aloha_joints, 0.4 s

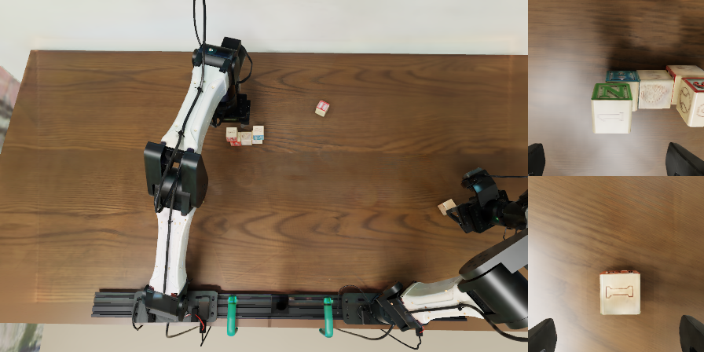R joints -53 99 63 -50 -24 -78, 240 -457 73, 35 18 -92, 44 -90 -2, 70. L joints -15 139 135 -87 0 -14, 451 135 108, -2 1 -100, -1 -100 -1, 69. Camera 27 37 896, 33 1 -94, 1 -100 0
[-0.266, 2.426, 2.350, -1.519, 0.001, -0.244, 0.76, -0.922, 1.725, 1.092, -0.870, -0.415, -1.363, 0.77]

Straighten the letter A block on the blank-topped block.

[-0.270, 2.414, 2.294, -1.473, 0.000, -0.243, 0.77, -0.920, 1.723, 1.092, -0.871, -0.421, -1.365, 0.77]
